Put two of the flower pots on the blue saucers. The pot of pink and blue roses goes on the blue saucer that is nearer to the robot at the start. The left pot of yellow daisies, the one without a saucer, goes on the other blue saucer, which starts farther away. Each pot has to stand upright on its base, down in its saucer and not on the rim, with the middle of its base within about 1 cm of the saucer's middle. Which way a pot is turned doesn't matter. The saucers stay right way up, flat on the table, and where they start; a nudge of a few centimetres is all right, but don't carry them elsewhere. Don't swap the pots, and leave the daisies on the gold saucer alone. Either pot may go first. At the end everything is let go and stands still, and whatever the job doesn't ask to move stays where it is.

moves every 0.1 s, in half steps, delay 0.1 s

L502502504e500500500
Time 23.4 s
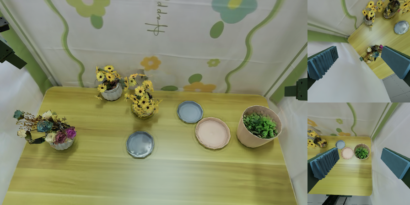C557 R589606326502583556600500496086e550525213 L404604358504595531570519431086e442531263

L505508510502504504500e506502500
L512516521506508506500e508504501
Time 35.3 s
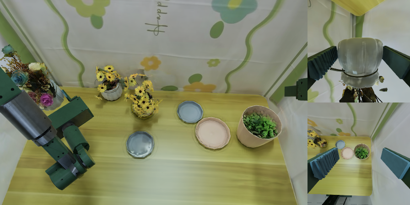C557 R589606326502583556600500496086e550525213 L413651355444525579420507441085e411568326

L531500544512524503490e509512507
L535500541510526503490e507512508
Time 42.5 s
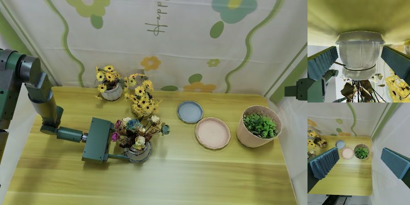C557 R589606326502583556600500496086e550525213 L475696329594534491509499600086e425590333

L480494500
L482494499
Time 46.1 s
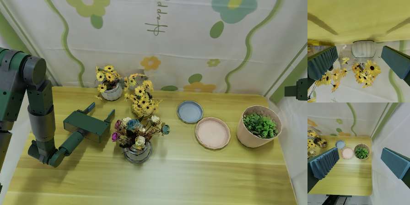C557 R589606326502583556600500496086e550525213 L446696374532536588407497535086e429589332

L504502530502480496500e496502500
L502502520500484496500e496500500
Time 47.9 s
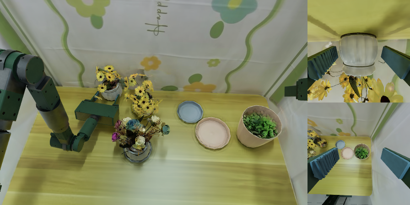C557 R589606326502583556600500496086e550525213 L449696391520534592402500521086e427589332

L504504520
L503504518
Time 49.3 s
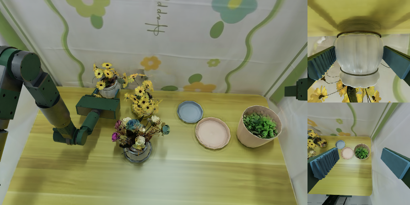C557 R589606326502583556600500496086e550525213 L448691394512535593401500513086e428582329

L481408487502470500490e506420453
L481408487502468500490
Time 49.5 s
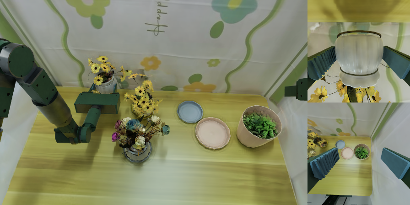C557 R589606326502583556600500496086e550525213 L446681392502535594400500502086e430573324

L481408487500468500490
L490446495502484500490
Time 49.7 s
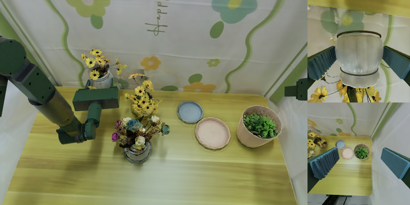C557 R589606326502583556600500496086e550525213 L444671391490535593401500489086e431565319

L500484500e490492499
Le487502507
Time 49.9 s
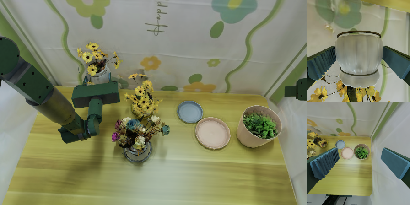C557 R589606326502583556600500496086e550525213 L444666391486534593401500485086e432561315

hold
hold
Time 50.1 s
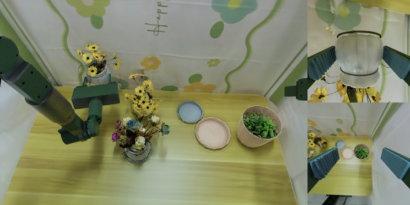C557 R589606326502583556600500496086e550525213 L444667390486535593401500485086e431562316

hold
L540460499504508498490e502476480
L625378486512530499490e507426431
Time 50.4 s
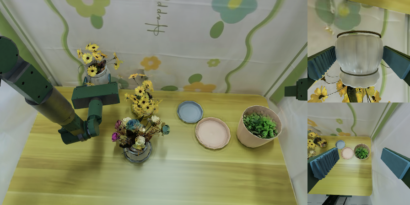C557 R589606326502583556600500496086e550525213 L445666390487534593401500486086e432560314

L682318464520544502490e508400393
L645348457520536502490e507422409
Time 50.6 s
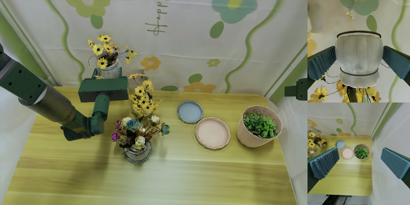C557 R589606326502583556600500496086e550525213 L461650388500529596400501500086e432552307

L558432477510516499490e503468458
L508488497
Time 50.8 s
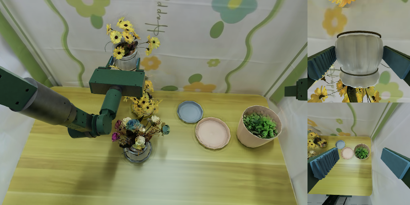C557 R589606326502583556600500496086e550525213 L475636384511523597401500512086e433545299

hold
hold
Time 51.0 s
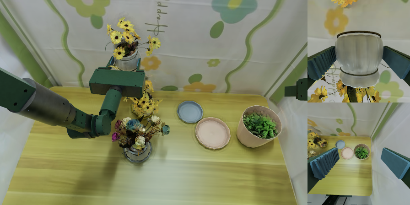C557 R589606326502583556600500496086e550525213 L475637384512523597401500512086e433545298

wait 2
L524510500498504502490e505508508
L586534495496516504490e514532531
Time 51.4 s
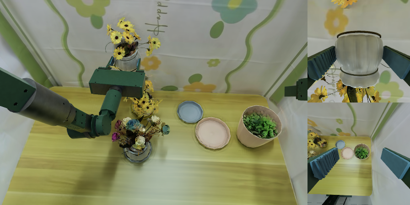C557 R589606326502583556600500496086e550525213 L475636384512523597401500512086e433545299

L657560484492530505490e523564558
L706576468490538505490e530592574
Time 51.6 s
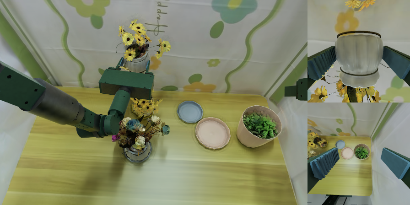C557 R589606326502583556600500496086e550525213 L488640383519525595402498520086e435550303

L723574453490540501490e534612576
L712560443490536495490e533618568
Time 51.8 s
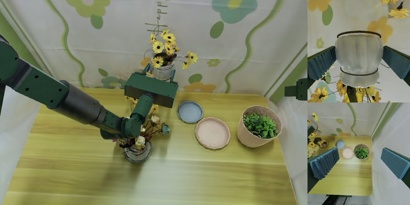C557 R589606326502583556600500496086e550525213 L511648380533528590406497535086e438560310

L678540446491528493490e528614554
L631524458493518492490e523594538
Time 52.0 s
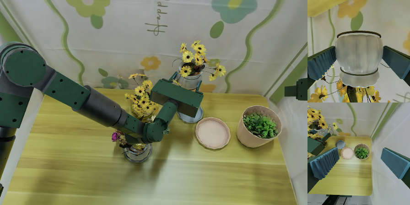C557 R589606326502583556600500496086e550525213 L534653374545530584412500547086e442573317

L576514474496510494490e514560521
L527506490e505522508
